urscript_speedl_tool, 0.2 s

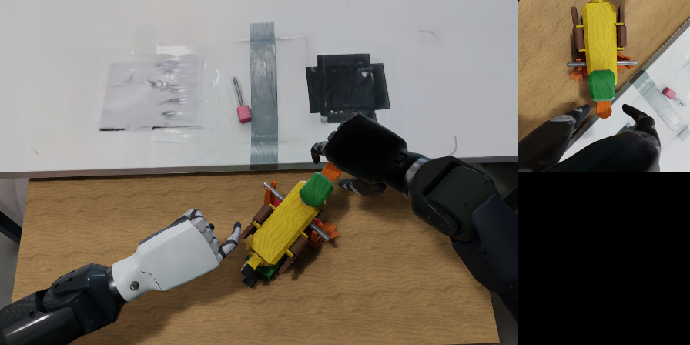R 108 764 351, -19 97 14, -72 -23 65, 42, tips 0 98 171, 1 158 187, -13 98 116, -31 103 119, -51 105 116. L -55 793 276, 55 64 54, 80 -58 -13, 43, tips 36 86 176, 37 145 185, 37 94 119, 53 96 115, 70 102 112. Camera 905, 0 91 42, 100 0 0

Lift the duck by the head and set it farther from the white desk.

speedl(in_tool([0.023, -0.005, -0.002, -0.11, 0.57, -0.16]), a=5) # right
rq_move(105) # right
set_thumb([0.000, -0.006, 0.002]) # right
set_index([0.000, 0.009, 0.000]) # right
set_middle([0.000, 0.000, 0.000]) # right
set_ring([0.000, 0.000, 0.000]) # right
set_little([0.000, 0.000, 0.000]) # right
speedl(in_tool([-0.023, -0.054, -0.018, -0.13, -0.24, -0.64]), a=5) # left
rq_move(157) # left
set_thumb([0.000, 0.006, -0.002]) # left
set_index([0.001, -0.016, -0.002]) # left
set_middle([0.000, 0.000, 0.000]) # left
set_ring([0.000, 0.000, 0.000]) # left
set_little([0.000, 0.000, 0.000]) # left
